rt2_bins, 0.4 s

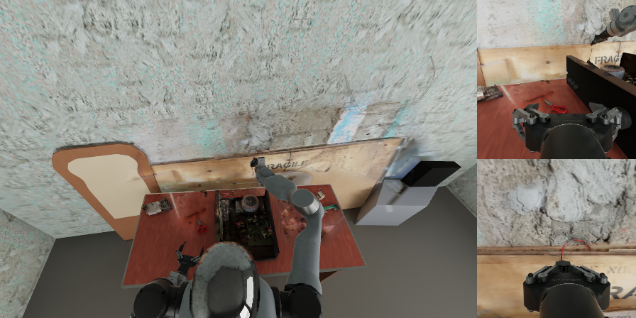R 867 -102 181, 87 16 -47, 19 -98 1, 1. L 289 214 124, 94 -15 -31, -16 -99 1, 102. Camera -71 -22 1244, 66 2 -75, 5 -100 1

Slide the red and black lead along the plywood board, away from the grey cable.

0 128 128 135 128 128 128 255 128 128 128 128 128 128 0
